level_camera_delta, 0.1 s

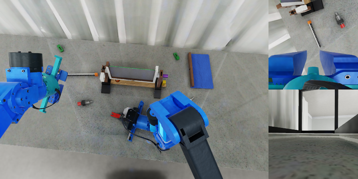R -60 742 178, -88 36 30, -32 1 -95, 20. L -238 517 242, 2 84 53, -38 50 -78, 26. Camera 750, 0 92 38, 100 0 0

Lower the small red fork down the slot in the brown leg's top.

R500500500500500500486 L500500500500500500499
